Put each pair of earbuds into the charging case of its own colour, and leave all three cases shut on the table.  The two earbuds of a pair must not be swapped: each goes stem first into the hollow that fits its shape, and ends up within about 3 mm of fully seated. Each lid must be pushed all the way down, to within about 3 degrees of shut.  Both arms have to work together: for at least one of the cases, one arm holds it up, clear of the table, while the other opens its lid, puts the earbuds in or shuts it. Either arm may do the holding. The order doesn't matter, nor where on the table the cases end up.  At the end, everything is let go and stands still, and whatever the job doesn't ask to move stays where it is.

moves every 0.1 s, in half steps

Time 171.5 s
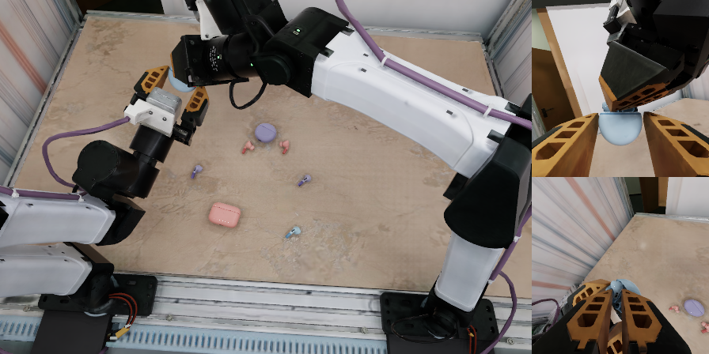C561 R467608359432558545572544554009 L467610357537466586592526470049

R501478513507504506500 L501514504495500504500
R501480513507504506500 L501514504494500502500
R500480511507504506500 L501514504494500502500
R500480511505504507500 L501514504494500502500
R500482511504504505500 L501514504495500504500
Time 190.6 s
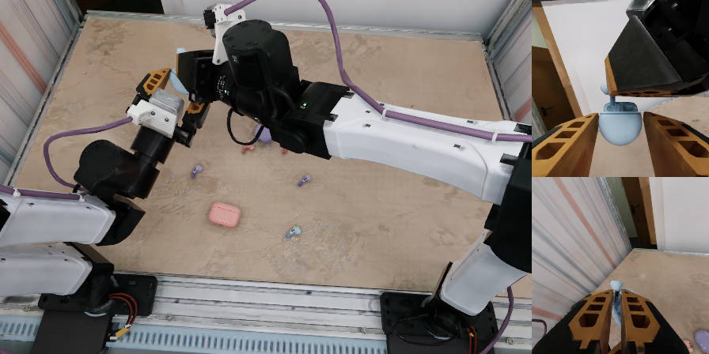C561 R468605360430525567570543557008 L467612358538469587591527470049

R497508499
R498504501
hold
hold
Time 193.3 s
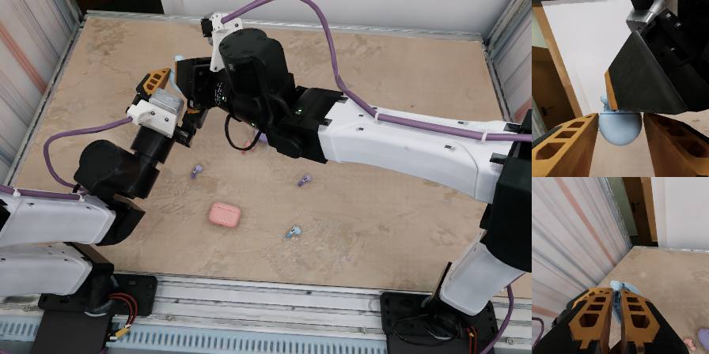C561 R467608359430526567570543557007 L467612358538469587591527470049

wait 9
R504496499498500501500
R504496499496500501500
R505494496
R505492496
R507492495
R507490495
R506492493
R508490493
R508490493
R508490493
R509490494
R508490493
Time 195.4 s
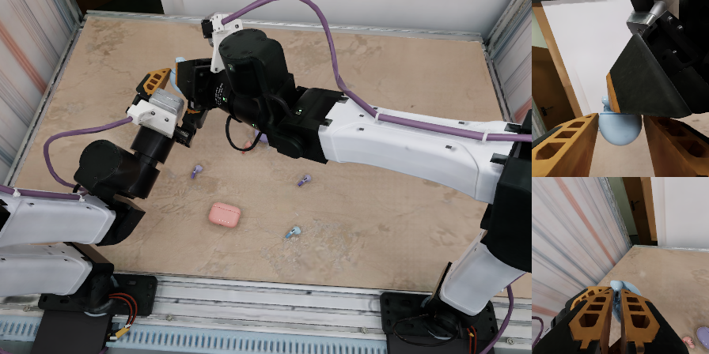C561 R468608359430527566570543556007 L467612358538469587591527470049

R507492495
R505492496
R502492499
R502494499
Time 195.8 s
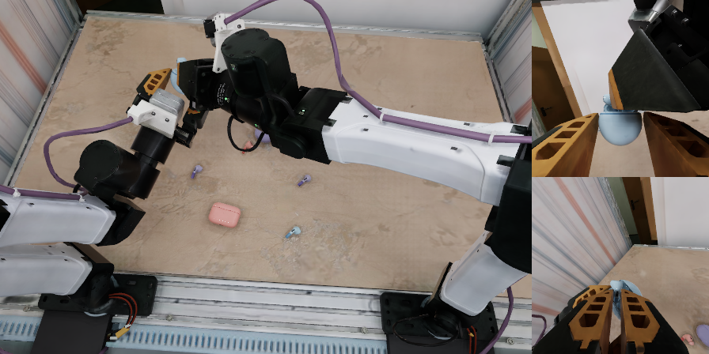C561 R468608358430527566570544556007 L467612357538469587591527469049

R500494500
R500496500
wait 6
R500498500499500503500
R502498499496502506500
R501500497496502506500
R501502497
R499504498
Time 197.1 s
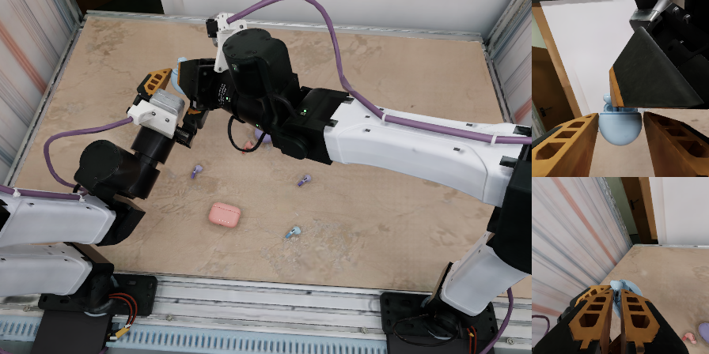C561 R469608358430527566569547555007 L468612357539469587591527469049

R497506497
R497506497500498500500
R497508497
R497508497
R495508498
R495506498
R497506497
R497506497
R497508497
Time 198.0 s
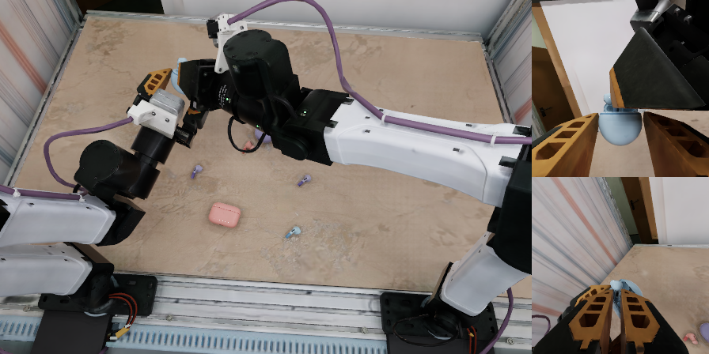C561 R469608358430526566569547555007 L468612357539469587591527469049

R497506497
R497506497499500498506
R497506499
R497504499
R497504499
R498504501
R497504499
R498504501
R498504501
R498504501
R498504501
R498504501
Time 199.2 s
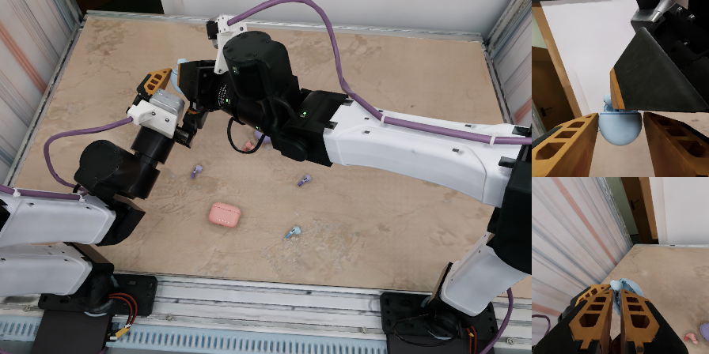C561 R468608358430526566569547555007 L468612357539469587591527469049

R498504501
R498506501
R497506499
R496506500
R496508500
R496508500
R496508500
R496508500
R496508500
R496508500
R496508500
R496508500
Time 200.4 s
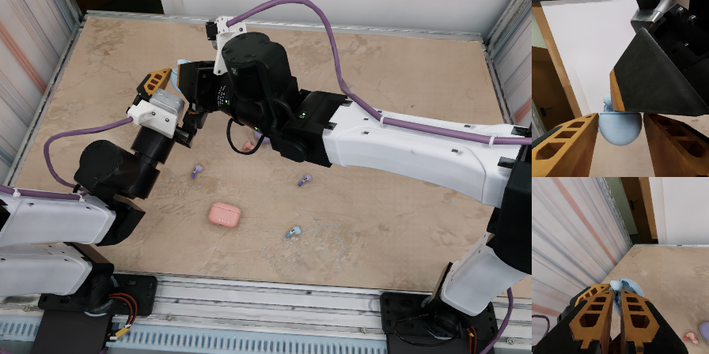C561 R468608358430527566569547555007 L467612357538469587591527469049

R498506501
R498504501
R498504501
R498504501
R498504501
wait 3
R501502502497500499514
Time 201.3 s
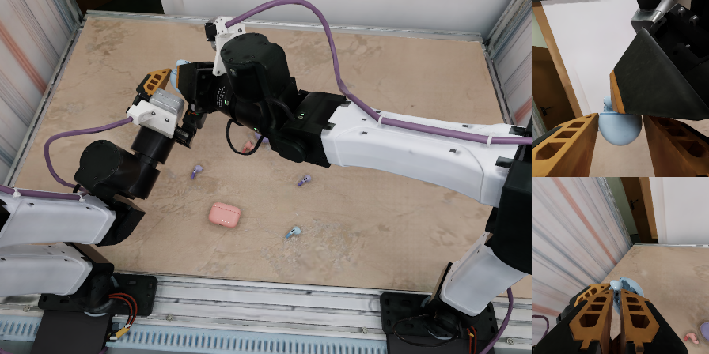C561 R468609358430527566569547555009 L467612358538469587591527470049

R501502502497500499509
hold
L504496499
L504496499
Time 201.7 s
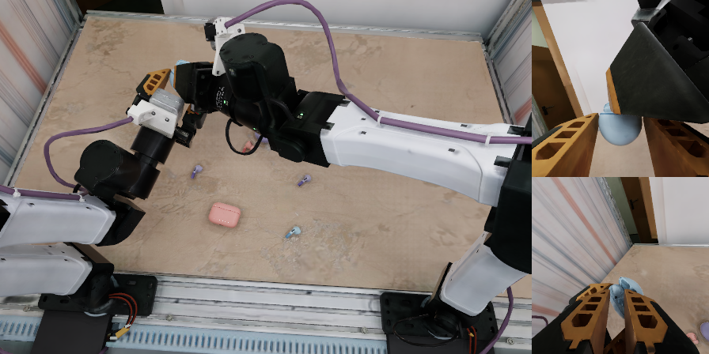C561 R468609358430527566570547555016 L467612358537469588592527470049

L504496499
L504496499
L504496499
L502496499
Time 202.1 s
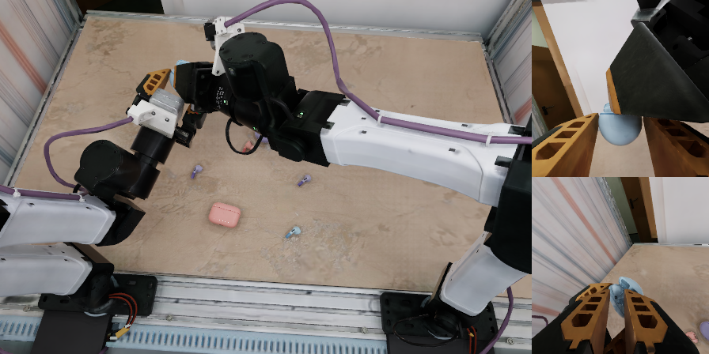C561 R468609358430528566570547554016 L467612358537469588592527470049

R503494501501500502500 L502496499
R505490502 L502496499
R509474501504500505500 L502496499
R512462502505498507500 L502496499
R518446497509494507500 L502496499
R522432491511488506500 L504496499
R538438483513480499500 L504496499
R553444477517474493500
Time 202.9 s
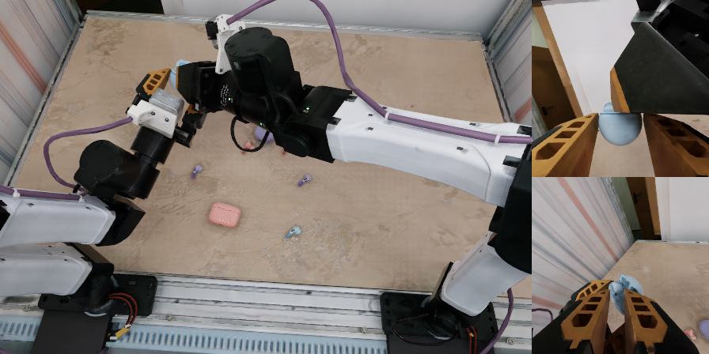C561 R469608357427530561567547558016 L467612358538469587592527470049

R567458469523468487500
R576480463524464480500
R575504457526460474505 L501504502
R572516454526458473505 L501504502
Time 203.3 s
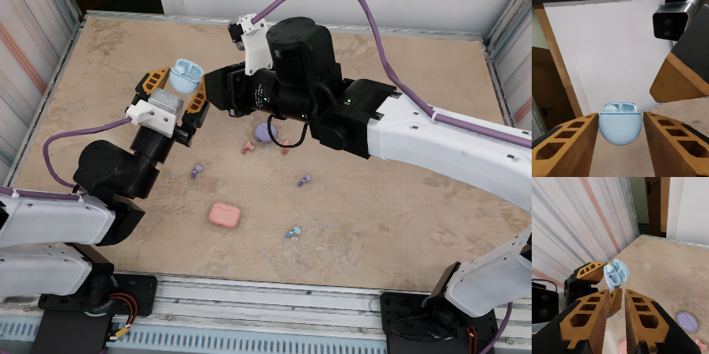C561 R479610353421536550561537570019 L467611357538468587592526470049

R571526450527456472500 L501504502
R568528449528454474500 L501504502
R547510462526466483500 L501504502
R543514461526466485500 L501506502
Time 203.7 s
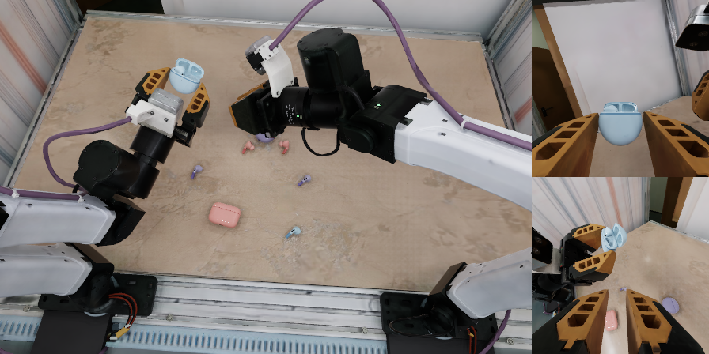C561 R488618347419546536551526582020 L467611357538468587592527470049

R543522461526464485500 L501504502
R542516470525472488500 L501504502
R544522470525470486505 L501504502
R542528466526468485505 L501506502
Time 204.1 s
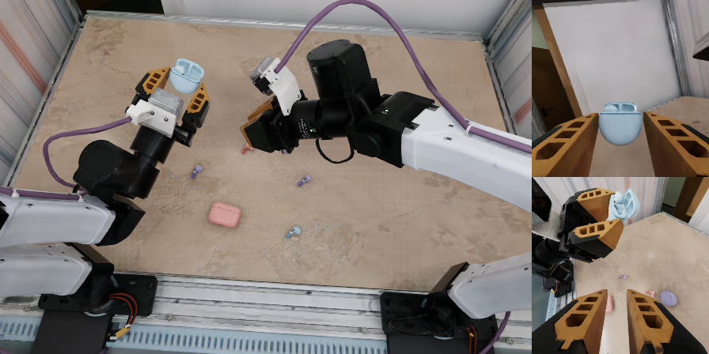C561 R493626342419552527542519589024 L467611357538468587592527470049

R540522471525472488500 L501506502
R540532471525470486500 L501506502
R539538469526466483500 L501506502
R535530473525470486500 L500506500
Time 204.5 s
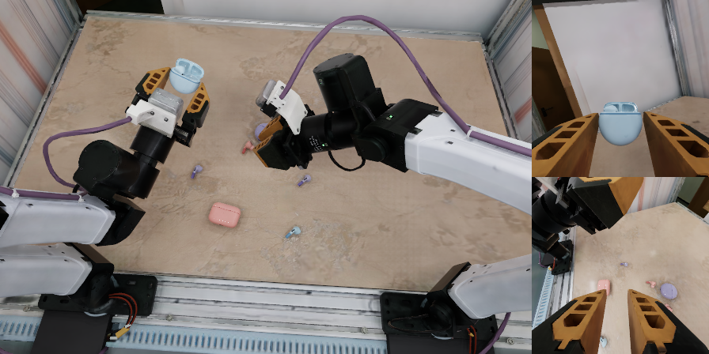C561 R498634338422559518531511595025 L467611357538468587592527470049

R538540470522468485500 L501504502
R539548467522464485500 L501506502
R536544473521468487500 L500504500
R538554470520466486500 L500504500
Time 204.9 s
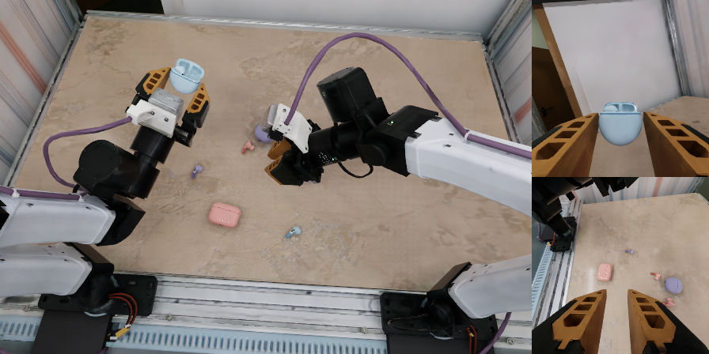C561 R502642334425565510518504598025 L467611357538468587592527470049

R537560468519462484500
R532556472516466485500
R534566467513464484500
R539572463512462482500
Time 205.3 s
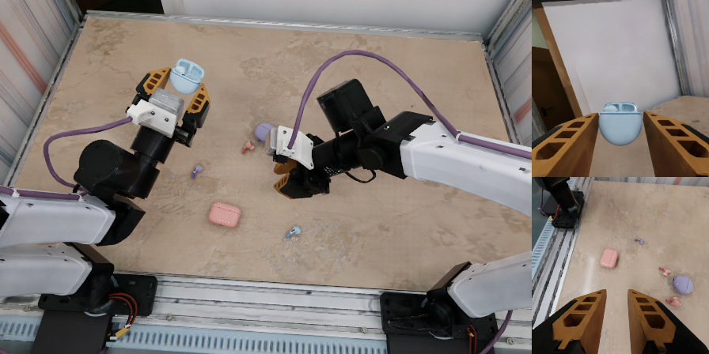C561 R506651330430571503503499600025 L467612358538468587591527470049

R533558470510468487500
R534556467510466487500
R534552467509466490500
R529542471508472493500
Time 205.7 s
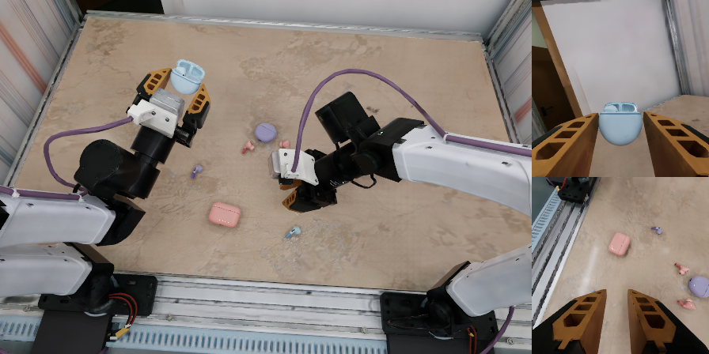C561 R510659326436576495488496599025 L467612358538469587591527470049

R530542468505472491500
R529538471506474493500
R527534472504476494500
R527534472502478495500
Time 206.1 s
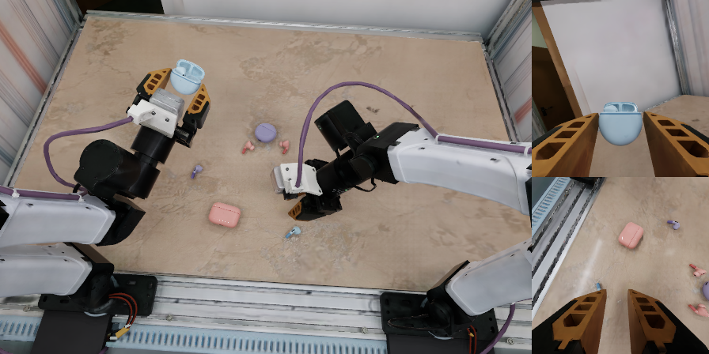C561 R512663323439579490478495597025 L467612358538469587591527470049

R525528475501480497500
R523526478501482497500
R522522478499486498500
R521520477499486498500
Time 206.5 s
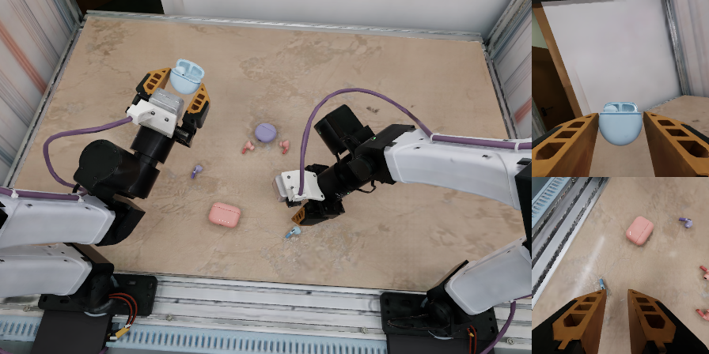C561 R514666322442580488471494596025 L467612357538469587591527470049

R521520477499486498500
R521520477499488498500
R520518479499488498500
R520516479497490499500
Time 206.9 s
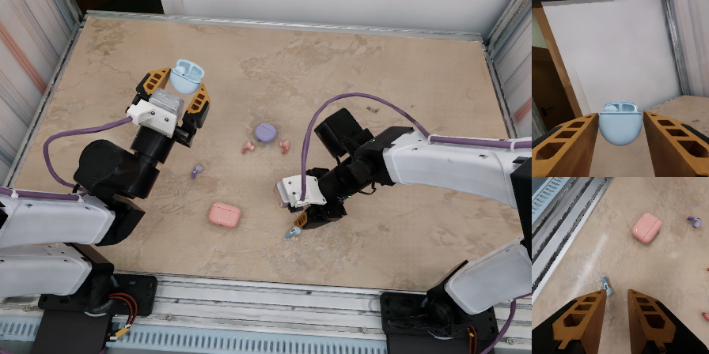C561 R515668321443581486467494594025 L467612357538469587591527470049

R517512483497492499500
R516510485498494501500
R516508485
R514508486
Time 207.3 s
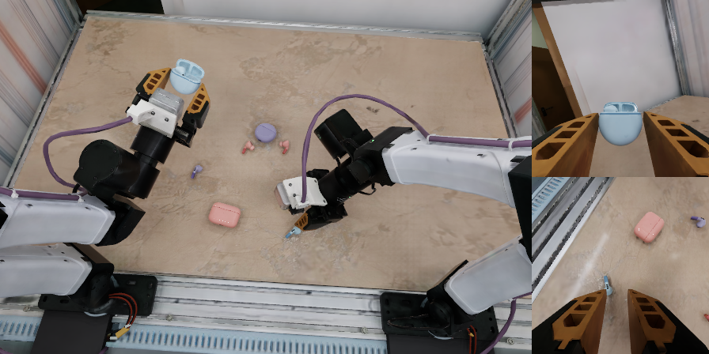C561 R515669320444581485466494594025 L467612357538469587591527470049

R514508486
R509504490
R504500494
R501496497
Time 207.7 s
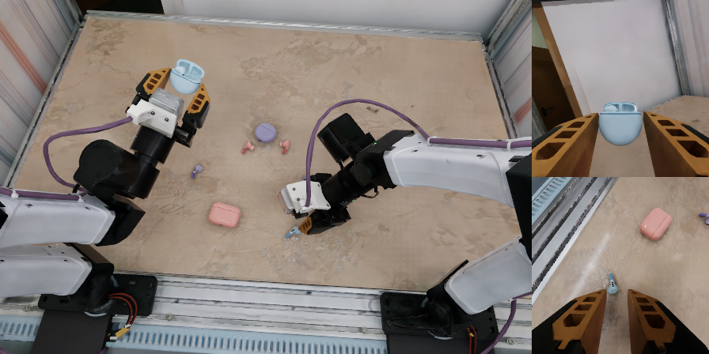C561 R517670319444581483465495593025 L467612357538469587591527470049

R499496498
R500496500
R500496500
R501494502
R501494502
R501496502
R498496501
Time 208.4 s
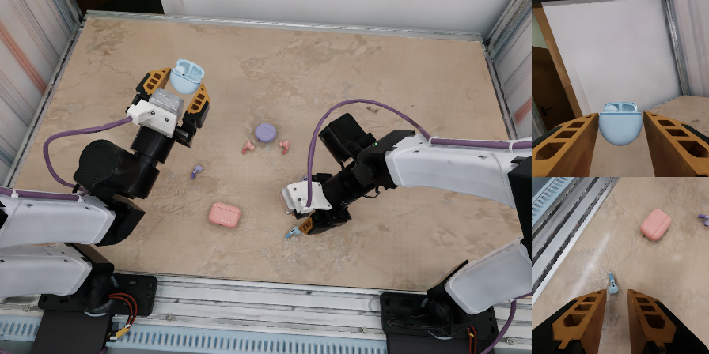C561 R517669318443581483465495593025 L467612357538469587591527470049

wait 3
R498506494497498497500
R496514491494496496500
R497520486493496494500
R495526487491496493500
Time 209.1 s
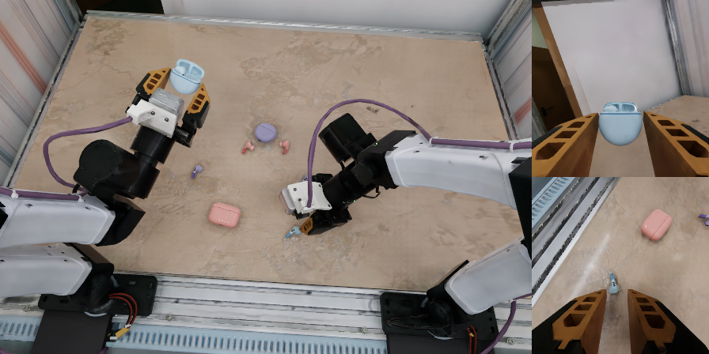C561 R517670318444581483464495593025 L467612357538469587591527470049

R496532489490494491500
R496536489490494491500
R494526491493494494500
R491520495496494495500
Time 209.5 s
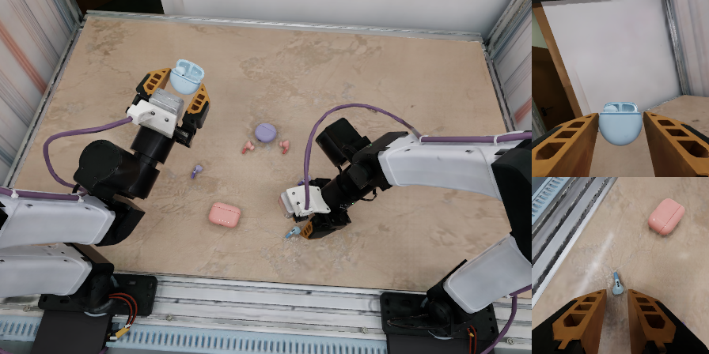C561 R518673317446582479464500593025 L467612357538469587591527470049

R490522497496492495500
R490524497496492495500
R491522499496492495500
R488514503499492498500
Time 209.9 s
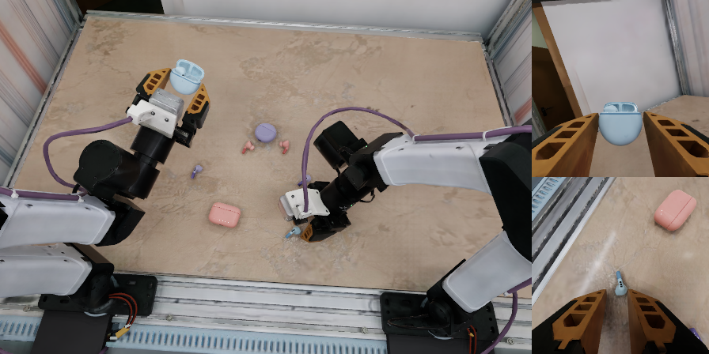C561 R518675316448582477463503593025 L467612357538469587591527470049

R488510503499494498500
R488510503
R488508503
R488508503
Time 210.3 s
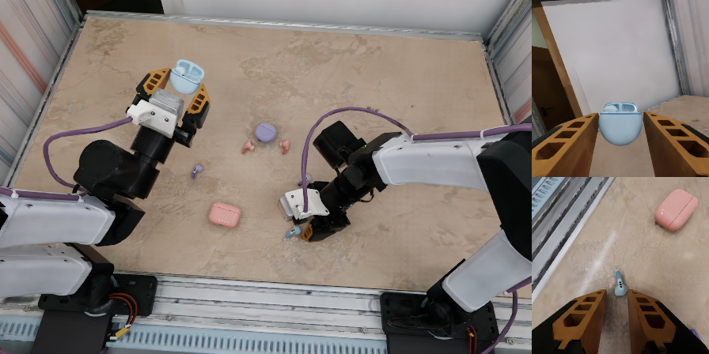C561 R518676316448582476462503592025 L467612357538469587591527470049

R488508503
R492508501
R496504500
hold
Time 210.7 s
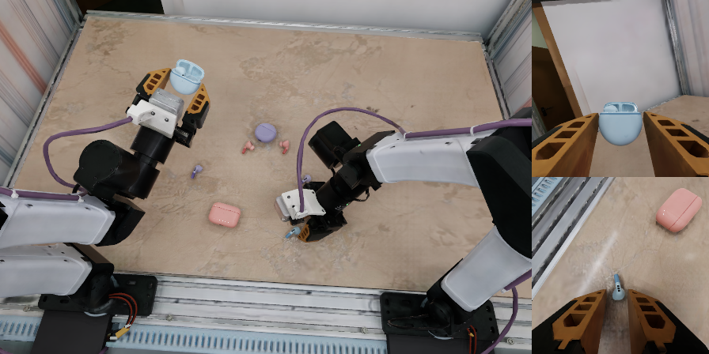C561 R517677316449582475461504592025 L467612357538469587591527470049

hold
hold
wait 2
R500502500500500500495
R500502500500500500495
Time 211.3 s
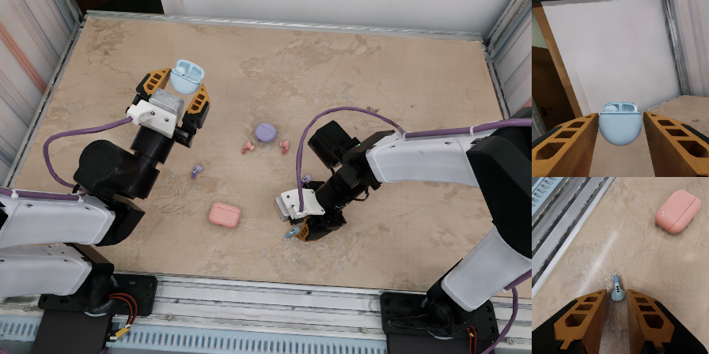C561 R516676316449582475460504592022 L467612357538469587591527470049

R500502500500500500491
R500500500502500499491
R500500500502500499492
R501500502502500499493
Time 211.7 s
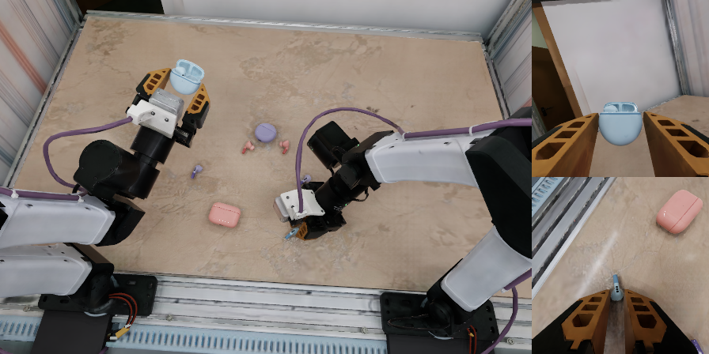C561 R516677316449582474460504592015 L467612357538469587591527470049

R501500502500500500495
R501500502500500500495
R501500504502500499506
hold
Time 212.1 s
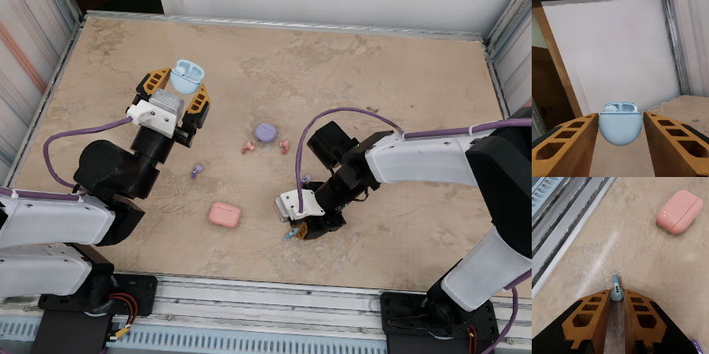C561 R516677316449582474460504591015 L467612357538469587591527470049

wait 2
R506496498497502497500 L502500499
R510492492496502495500
R512476491494502496500 L508500499500506500500
R512462491493504494500 L514502497501510502500
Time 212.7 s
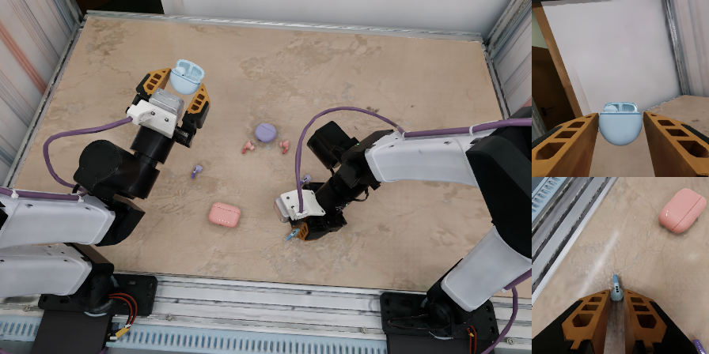C561 R517676315451583473460506591015 L467612357538469587591527469049

R512442504494512496500 L533508496500520504500
R513428512495522498500 L550514495499530507500
R521428520488536496500 L568526499493538509500
R530434522482548492500 L579530503491544510500
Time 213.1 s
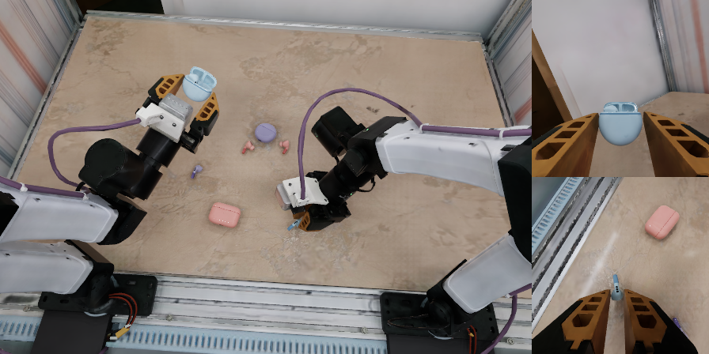C561 R517667318449583476467507594015 L473616357550474583586529458049

R535438523475554491500 L585526503492548507500
R538440519475556491500 L587524502491552506500
R537438517473558491500 L584526494489552504500
R538438515473558491500 L581522491490554502500
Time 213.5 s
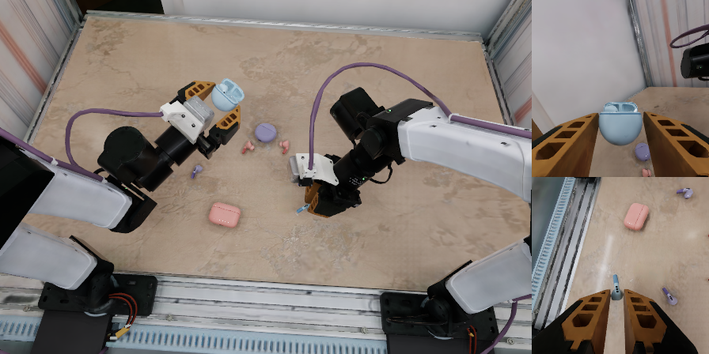C561 R522659323447582481491517598015 L484622357568482571573529438049

R538438513473558491500 L579524488490554502500
R538440513474558493500 L577530489486554503500
R539442510474560493500 L573528484487554501500
R538444509474560493500 L570526481487552501500
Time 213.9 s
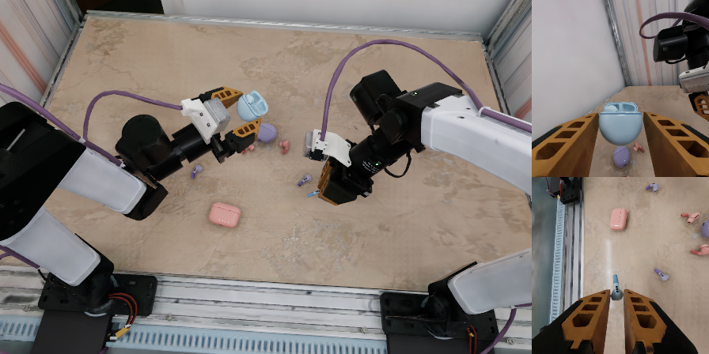C561 R527652326445582486517527595015 L495628356583489554555524420049

R538446509474560493500 L570532481486552501500
R538446509475560493500 L566532478485552500500
R538450509475560493500 L566530478485554500500
R538450509475560493500 L565532474485554500500
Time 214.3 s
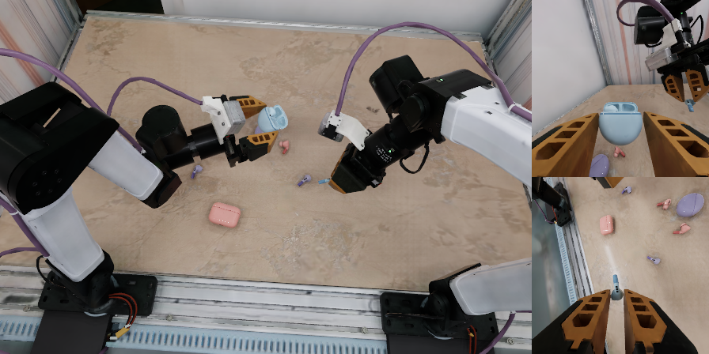C561 R531645328445583491541536584015 L504634354594494535535517408049

R536452509476560494500 L564528472485554500500
R536454509476560494500 L562528471485554500500
R535458507476560494500 L562530471485554500500
R533458508476560494500 L565534468486556501500
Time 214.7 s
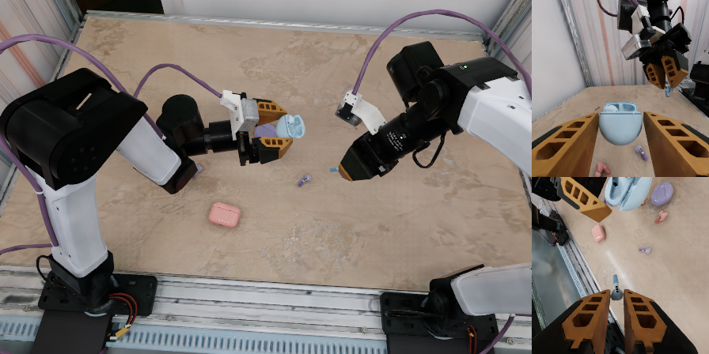C561 R535640330445584496561543566015 L513638353599495513513510401049

R532460509477560492500 L565536463486556501500
R530462512477560492500 L564536461486556501500
R531464513478562494500 L562536460486556503500
R531466513480562493500 L561538463486554503500
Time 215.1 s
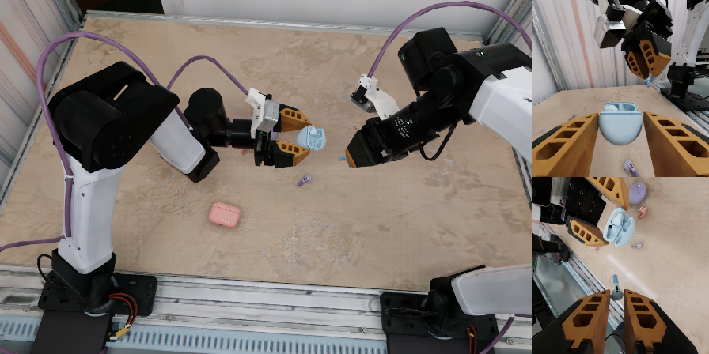C561 R538635333448585501577547544015 L523642349599495488488505401049

R527470515480560493500 L557538464487550505500
R523472514481556495500 L554542468487546505500
R517488515481546495500 L541540473490536506500
R510504513480536493500 L532536478490528506500
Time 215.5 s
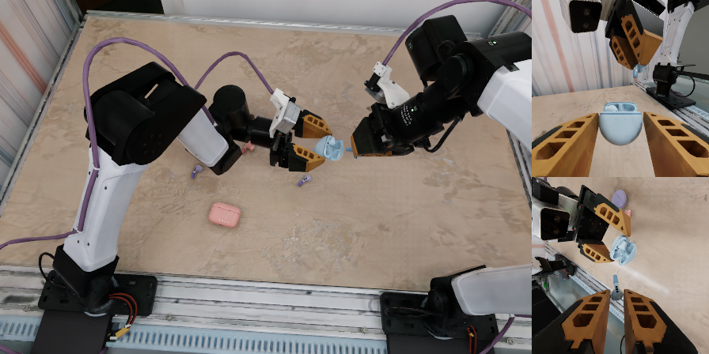C561 R540632335450587504585548523015 L531644346595494469469502405049

R503522512477522492500 L519530484491518506500
R496530510479514491500 L513526490493512505500
R497526508484508493500 L510526492493510505500
R495520504489504494500 L509526494495508504500
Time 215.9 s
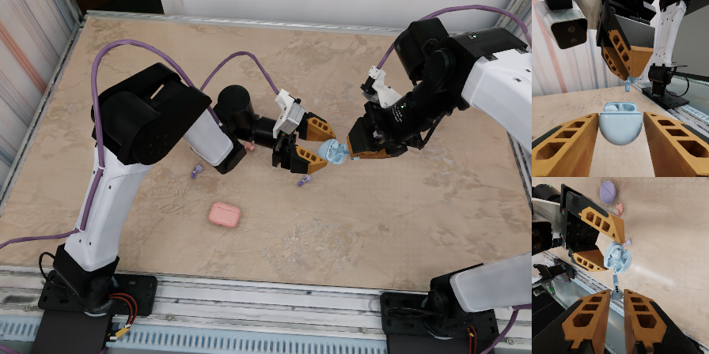C561 R539637336453588498587547513015 L532645345593494465465500406049

R495514504491502495500 L509526496495506504500
R493514503491502495500 L507526497495504504500
R496512501493502494500 L507524497495504504500
R496512500493502494500 L504514499
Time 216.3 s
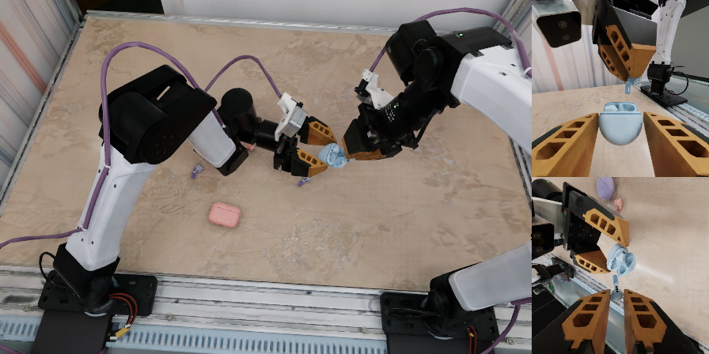C561 R538639337454589494588546513015 L533648344593495463463498407049

R496512501493502494500 L502504499
R496512501494502496500
R498510501494502496500
R498508501494502496500
